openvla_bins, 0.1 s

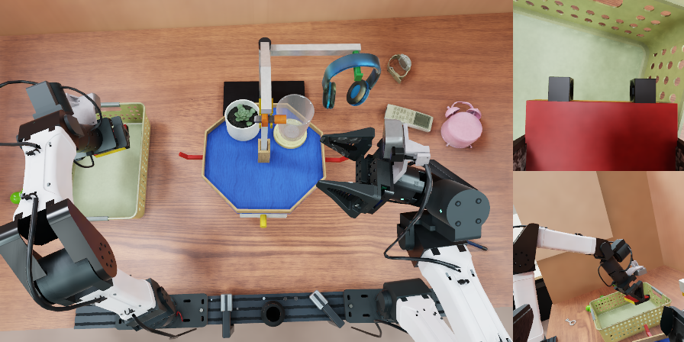R 105 -14 549, -96 -27 -10, 17 -80 57, 83. L -342 -73 854, 7 -6 100, 96 -27 -8, 83. Camera 895, -1 -32 -95

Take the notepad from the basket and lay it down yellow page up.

127 135 126 126 120 132 223 136 131 119 125 135 124 116
